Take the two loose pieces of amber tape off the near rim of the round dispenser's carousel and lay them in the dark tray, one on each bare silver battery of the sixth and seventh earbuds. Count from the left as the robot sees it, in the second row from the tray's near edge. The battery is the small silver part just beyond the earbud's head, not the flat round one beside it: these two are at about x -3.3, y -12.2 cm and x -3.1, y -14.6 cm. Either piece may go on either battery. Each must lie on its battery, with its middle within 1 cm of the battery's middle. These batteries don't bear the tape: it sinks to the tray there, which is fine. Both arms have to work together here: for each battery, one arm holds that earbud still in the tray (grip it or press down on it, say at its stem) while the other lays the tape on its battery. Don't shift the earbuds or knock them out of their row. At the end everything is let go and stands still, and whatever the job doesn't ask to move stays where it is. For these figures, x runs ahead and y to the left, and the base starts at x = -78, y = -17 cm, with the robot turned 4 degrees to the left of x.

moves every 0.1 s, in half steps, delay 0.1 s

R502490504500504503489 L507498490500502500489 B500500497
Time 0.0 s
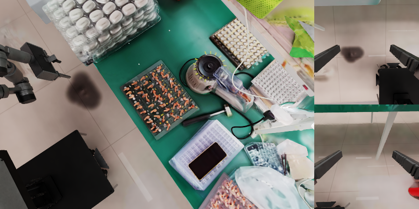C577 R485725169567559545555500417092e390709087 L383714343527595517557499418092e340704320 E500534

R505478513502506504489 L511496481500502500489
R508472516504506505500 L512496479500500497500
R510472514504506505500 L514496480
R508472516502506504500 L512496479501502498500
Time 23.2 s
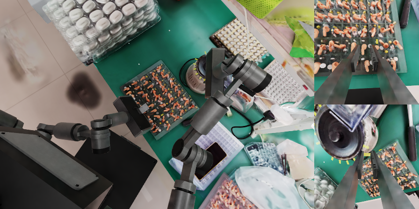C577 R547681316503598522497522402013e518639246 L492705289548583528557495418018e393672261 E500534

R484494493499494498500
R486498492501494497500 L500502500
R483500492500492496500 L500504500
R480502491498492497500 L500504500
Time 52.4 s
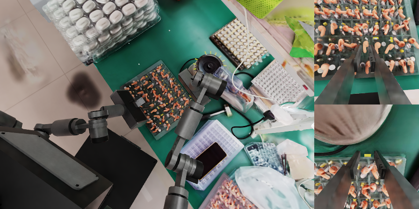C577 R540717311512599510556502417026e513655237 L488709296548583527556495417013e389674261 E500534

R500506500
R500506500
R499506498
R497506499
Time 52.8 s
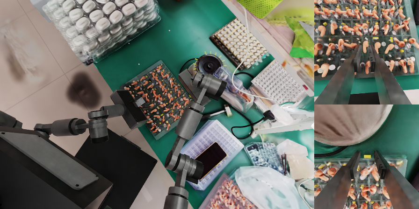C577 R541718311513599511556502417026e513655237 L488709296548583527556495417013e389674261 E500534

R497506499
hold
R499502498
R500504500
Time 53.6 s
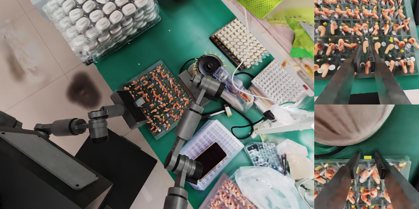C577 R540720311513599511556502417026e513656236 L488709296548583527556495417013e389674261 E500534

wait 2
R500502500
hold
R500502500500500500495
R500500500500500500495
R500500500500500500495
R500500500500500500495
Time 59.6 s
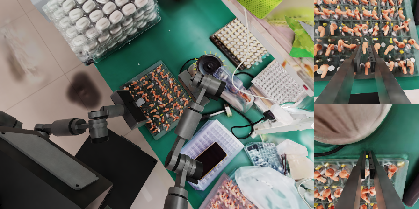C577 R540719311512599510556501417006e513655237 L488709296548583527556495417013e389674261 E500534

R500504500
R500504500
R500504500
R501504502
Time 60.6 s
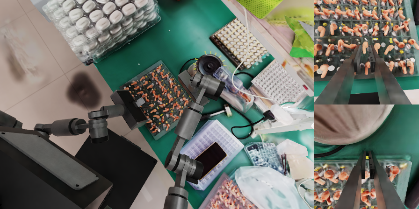C577 R540720311512599510556501417006e513655237 L488709296548583527556495417013e389674261 E500534

R504500500
R506500499
R508498497
R508498497
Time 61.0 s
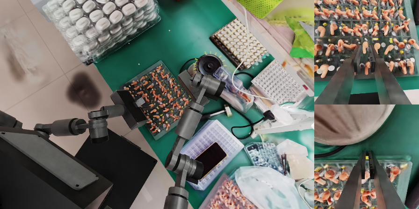C577 R540720311512599510556502417006e513655237 L488709296548583527556495417013e389674261 E500534

R505500497
R505500497
R506500494
R506498494
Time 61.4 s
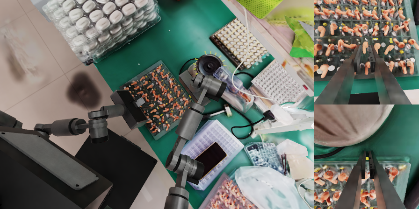C577 R541720311512599510556502417006e514656237 L488709296548583527556495417013e389674261 E500534

R507500496
hold
hold
hold
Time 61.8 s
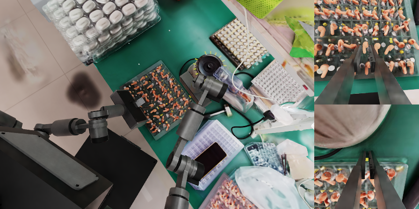C577 R542721311512599511557502418006e514656236 L488709296548583527556495417013e389674261 E500534

hold
R499494498
R499488498
R500492500500500500517
R500496500500500500517
R498498501500500500508
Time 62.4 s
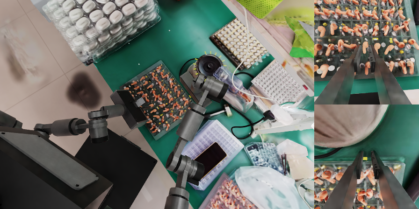C577 R542720310512599510556502417015e514656236 L488709296548583527556495417013e389674261 E500534

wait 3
R497500502
R492500503
R492500503
R493498504
R495498503
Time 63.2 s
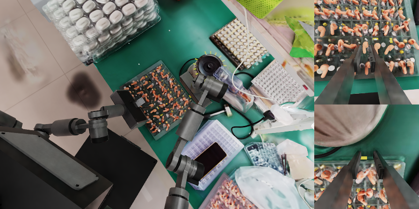C577 R542720310512599510556501417023e514656236 L488709296548583527556495417013e389674261 E500534

R494500501
R494500501
R495500503
R494500501
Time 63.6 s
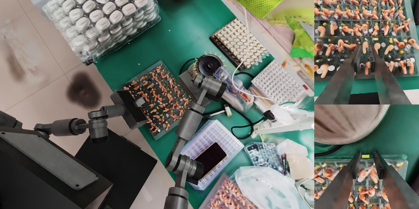C577 R541720310512599510556501417023e513656236 L488709296548583527556495417013e389674261 E500534

R491500501
R496500500
R498502501
R498504501
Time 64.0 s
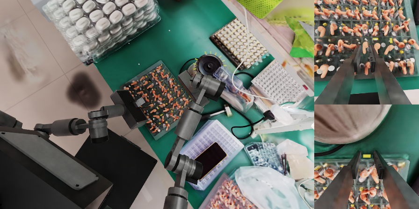C577 R540720311512599510556501417023e513656237 L488709296548583527556495417013e389674261 E500534

R500506500
R500506500
hold
hold
hold
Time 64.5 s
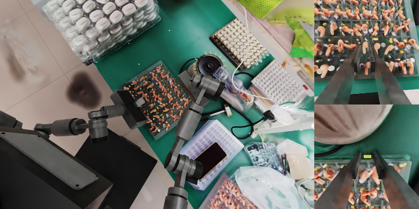C577 R540720311512599510556501417023e513656237 L488709296548583527556495417013e389674261 E500534

hold
R500500500500500500495
R498500501500500500495
R500500500500500500495
R499498498500500500495
R500498500500500500495
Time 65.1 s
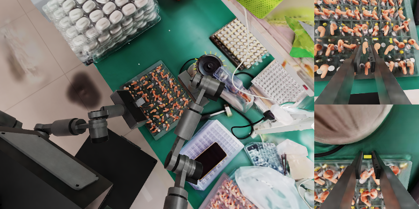C577 R540721311512599510556501417015e513656237 L488709296548583527556495417013e389674261 E500534

R500500500500500500495
R500500500500500500495
R500500500500500500495
R500498500500500500495
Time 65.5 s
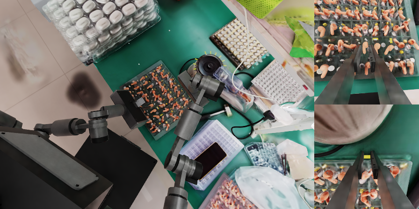C577 R540721311512599510556501417012e513656237 L488709296548583527556495417013e389674261 E500534

R500498500500500500509
hold
hold
hold
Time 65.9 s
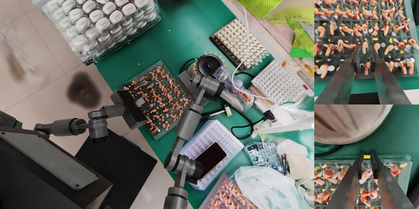C577 R540721311512599510556501417012e513656237 L488709296548583527556495417013e389674261 E500534

R501496502
R503492501
R504486502
R505482504
R503478501
R499476498
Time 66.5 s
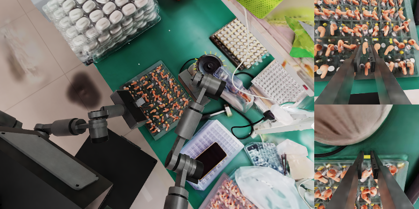C577 R540718311512599510556501417012e513655237 L488709296548583527556495417013e389674261 E500534

R493478497
R489476497
R493486500
hold
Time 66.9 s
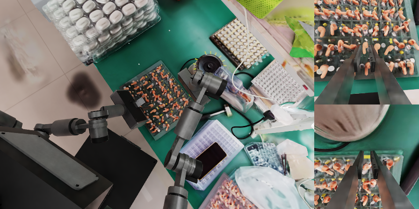C577 R539714310512599510555502417012e513655238 L488709296548583527556495417013e389674261 E500534

hold
hold
R491492496
R481486493
R477486493499500503500 L500502500
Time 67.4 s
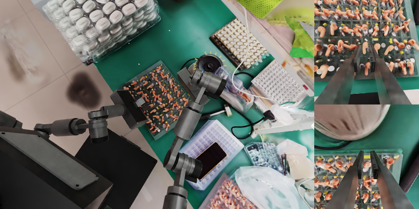C577 R538712311512599510556502417012e512655238 L488709296548583527556495417013e389674261 E500534

R477486493
R477486493 L499502498
R477486493498498501500
R480486494
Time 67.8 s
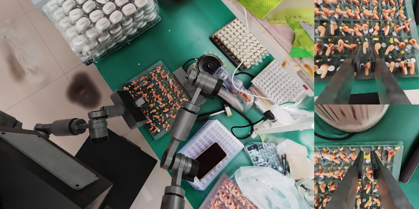C577 R533709309511599510556502417012e509655238 L488709296548583528556495417013e389674261 E500534

R478490495 L500502500
R474492495
R472494494498500501500 L500502500
R472494494
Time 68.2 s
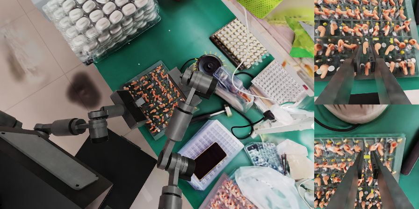C577 R528707308510599509557502418012e506655238 L488709296548583528556495417013e389674261 E500534

R474494495 L500502500
R474496495498500501500
R474496495
R474498495498498501500 L500502500
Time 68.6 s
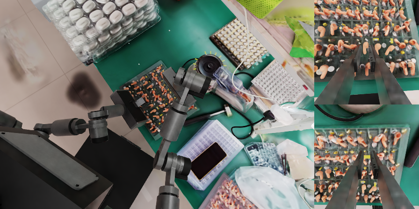C577 R522706307510599508557501418012e503655238 L488710296548583528556495417013e389675262 E500534

R474500495
R472500494 L499502498
R472502494498500501500
R472502494
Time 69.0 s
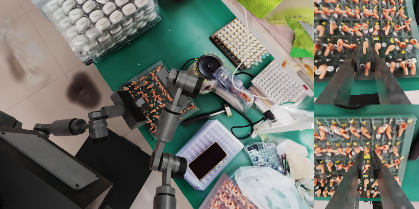C577 R516706306509599508557501418012e499656237 L488710296548583528556495417013e388675262 E500534

R472500494 L500502500
R474502495498500501500
R485502498
R488502496
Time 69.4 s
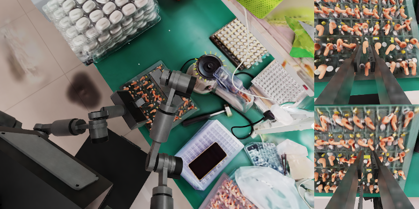C577 R511706305509599507557501418012e497656237 L488711296548583528556495417013e388675261 E500534

R484506493 L500502500
R482508494498498501500
R483506496
R485504498
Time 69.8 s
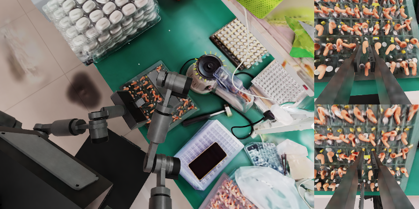C577 R508707304508599506558500418012e495657236 L488711296548583528556495417013e388675262 E500534

R486504497 L500500500
R488504496
R491506496 L500500500
R492504498498500501500 L500502500
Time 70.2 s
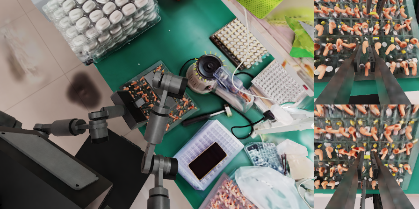C577 R504708303508600505558500419012e493658235 L488711296548583528556495417013e388675262 E500534

R492502498
R492502498
R493502497
R494502499
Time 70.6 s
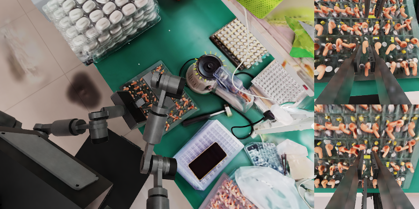C577 R503709302507600505558499419012e492658235 L488711296548583528556495417013e388675262 E500534

R494502499
R494502499
R496502498
R496502498 L499500498
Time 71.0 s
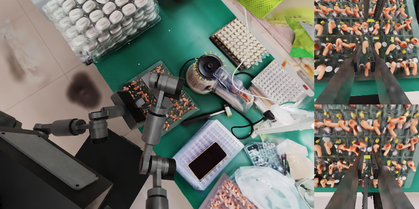C577 R501710302507600504558499419012e491658234 L488711296548583528556495417013e388675262 E500534

R496500500
R497500499e513502502
R499502498e513504499 L500500500
R497502499 L500502500
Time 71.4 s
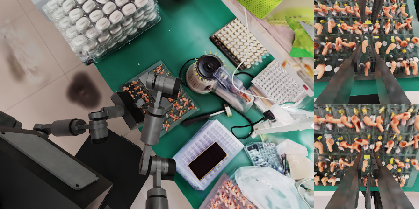C577 R499710302507600505559500419012e491658234 L488712296548583527556495417013e388675261 E500534

R497502499
R496502498
R496502498 L500502500
R497502499
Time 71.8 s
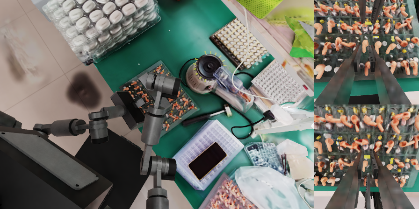C577 R499710302507600505559500419012e491659234 L488712296548583527556495417013e388675261 E500534

R497502499
hold
hold
hold
